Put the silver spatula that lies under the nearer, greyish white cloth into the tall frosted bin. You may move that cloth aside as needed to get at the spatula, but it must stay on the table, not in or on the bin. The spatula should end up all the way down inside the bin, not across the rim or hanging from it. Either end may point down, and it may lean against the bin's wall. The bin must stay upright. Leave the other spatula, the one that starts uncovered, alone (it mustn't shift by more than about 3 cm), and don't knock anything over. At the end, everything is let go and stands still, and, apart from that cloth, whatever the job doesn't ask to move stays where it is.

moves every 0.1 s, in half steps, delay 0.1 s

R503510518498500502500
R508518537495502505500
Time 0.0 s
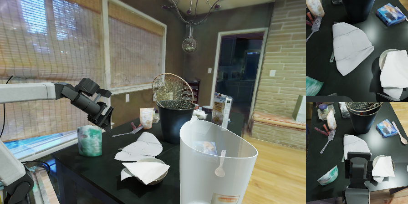C513 R444575418554566552571498429073

R516536574492502511487
R524554601486504516487
R530572623483508519485
R531578633481510521500
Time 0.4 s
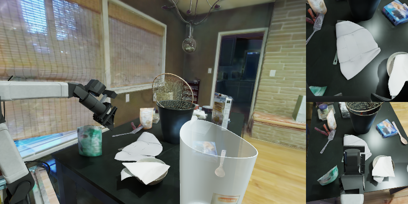C513 R446579430549571550572498431056

R529582635481512521482
R527586631481514521494
R515600607479514522486
R503612585479512522500
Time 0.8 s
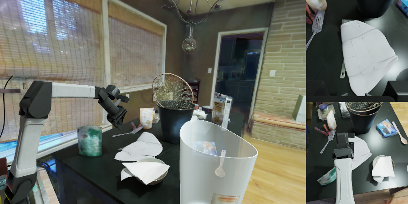C513 R453590455544578544571500429034

R490626550480510517495
R484632529482508515500
R480634513487506510500
R481638509491506506500
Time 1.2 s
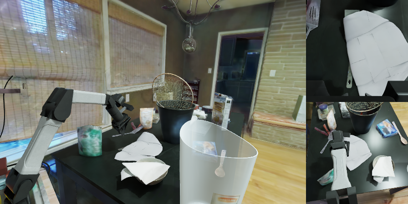C513 R453606466539584537569500427032

R480628503492504503500
R485612506494504503500
R493576507
R499546506
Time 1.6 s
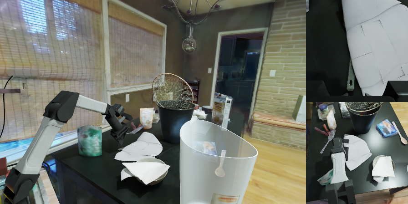C513 R450621466538586535568499427032

R498532500
R495532495
R494534491494504503500
R492536487492502503500
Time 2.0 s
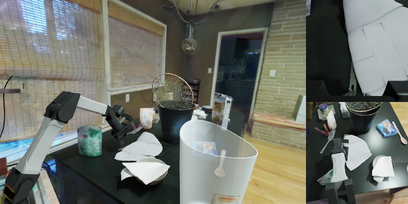C513 R451621468539584537568500427032

R492534487492502503500
R492528489492502503500
R495518495
R498506498
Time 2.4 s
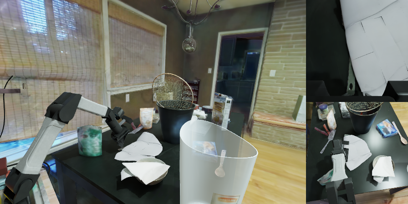C513 R450625467539586534567499426032

hold
R500496498
R500496498
R500496500
R500496498
R500496500
R500496500
hold
R500496500
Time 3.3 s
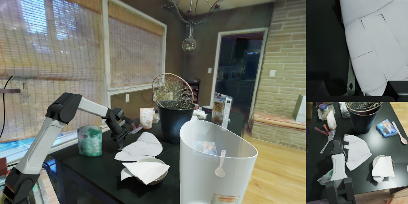C513 R449626467539586533567499426032

R500496502
R500496502
R500496502
R500496502
R500496502
R500496502
R499500506
R495504509
R496506511
R496510513
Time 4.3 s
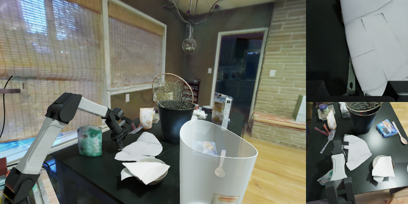C513 R449626467538586533567499426032

R496514515
R498516514
R500522514502504500500
R500524514
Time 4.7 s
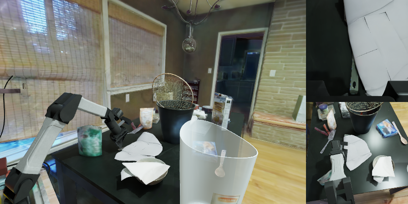C513 R448627467538587533567498426032

R502522514
R504524514
R504526512
R504526510
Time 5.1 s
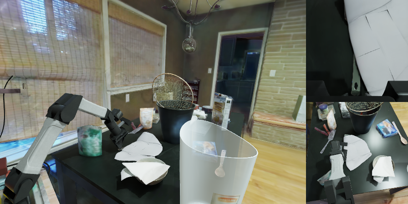C513 R447629468539586532566499425032

R503530506
R503534504
R500534502
R500538500
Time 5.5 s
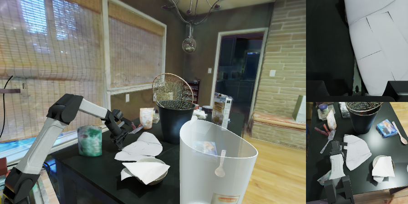C513 R448629470539586534566499425032

R500542498
R498540498
R497540496
R497542496
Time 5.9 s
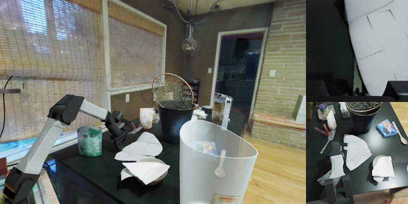C513 R448631470539586534566499425032

R497540496
R500500500500500500500
hold
R500500498
hold
R500500498500500500468
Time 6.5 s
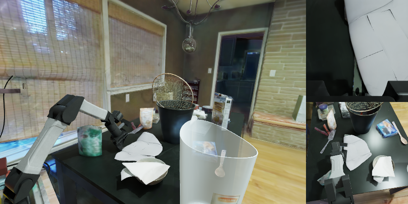C513 R448632470540585534566499425032

R500500498500500500468
R500500500500500500481
R500500500500500500484
R500500500500500500484
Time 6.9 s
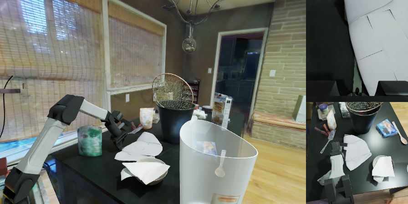C513 R448632470540585533566499425016

R500500500500500500484
R501490494497492505490
R500478488493484507490
R500462476486468514490
R501448467481452519490
R503440457475440522490
R504444451471430523490
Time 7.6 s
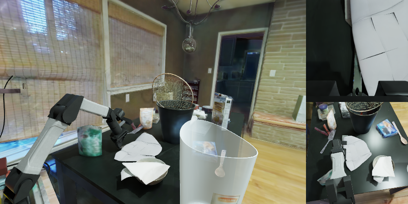C513 R448626467530589533575499434016

R499460443467426521490
R492476434463422520490
R486488427460422518490
R486490425460422518490
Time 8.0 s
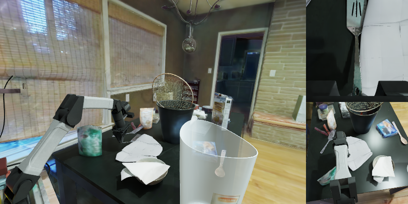C513 R451615463515594529592497461016

R490492425462424514490
R496494424463426512490
R502498423463428510490
R509500426465430508490
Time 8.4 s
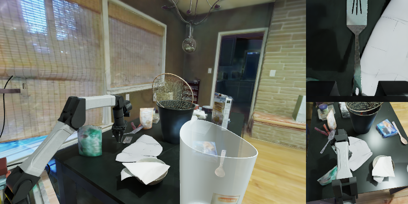C513 R451611454504598517600497496016

R519504428468436505490
R525508429470440503490
R527510439476452500490
R526512447480462499490
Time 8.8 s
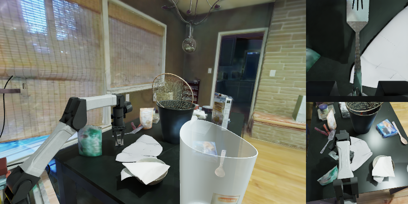C513 R453610447499600506597499525016

R518508461486474500490
R512496476494484499490
R507490483496490499490
R506488485498494500490
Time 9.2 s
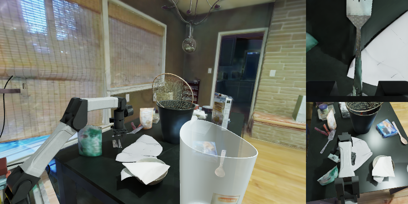C513 R455613443498600500593502536016

R504486487
R504486489
R505488491
R503488493
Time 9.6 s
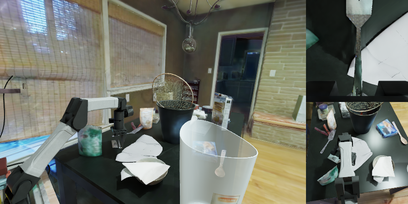C513 R455613442498600498592503538016

R502490498
R502492502
R503494506
R503498506
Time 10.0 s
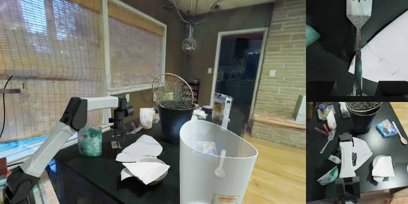C513 R455611440497600497592503539016

R501498506
R501500506
R503500506
R503500506
R503500506
R503500504
R503498504
hold
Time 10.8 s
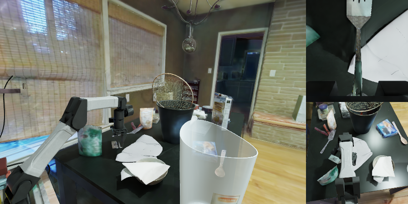C513 R455611441498600498592503539016

hold
hold
R500500500500500500520
R500500500500500500520
R500500500500500500519
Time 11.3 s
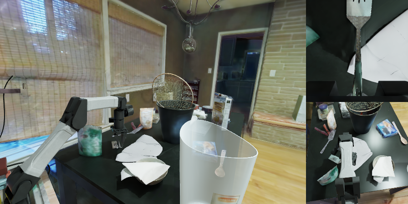C513 R456611441498600498592502539026

hold
hold
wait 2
R500478500503502495505
R500458500507502493505
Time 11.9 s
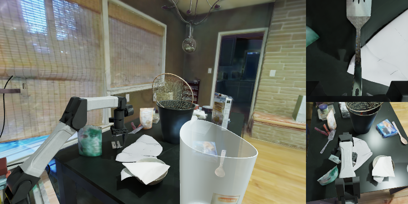C513 R456611441498600499592502539036

R490452489507538493505
R480454479505572493500
R469472472501608496500
R462490467498630498500
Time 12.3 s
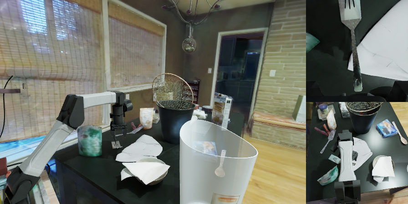C513 R454604440503600504598496521040

R461502472496644501500
R458508476494650501500
R461510484496652501500
R462512490496654501500
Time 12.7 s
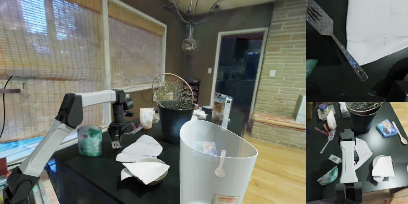C513 R450602438507600502590495457040

R469510499498654498500
R479510507499656496500
R490512514499656494500
R498516514499656494500
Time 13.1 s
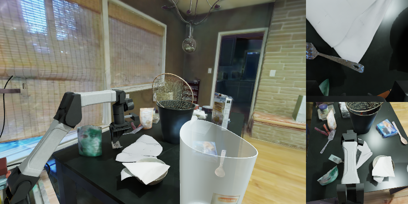C513 R446602438508600497539494408040

R510518515499656492500
R518522511498654490500
R530520507500654488500
R537520504500654486500
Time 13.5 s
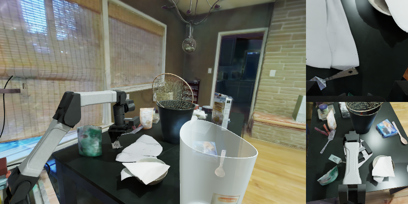C513 R448603441509599492466495406040

R542524499500640486500
R542528495498624488500
R529542491495586493500
R517550493491554497500
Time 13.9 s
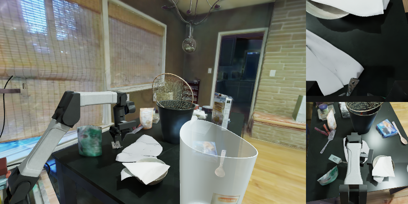C513 R453605442509599487417500445040

R507558493488530502500
R503562493489516506500
R501560494489508506500
R497558492487504508500
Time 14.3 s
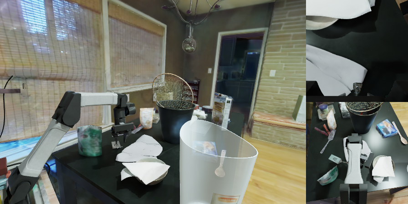C513 R455606443509599486409502459040

R496554490487504508500
R496552490487502508500
R496552490487502508500
R496552490487502508500
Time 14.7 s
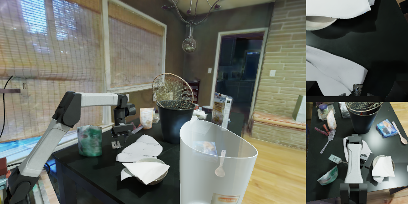C513 R455607443508599485408502460040

R494546491489502508500
R495528493493502505500
R497508496
hold
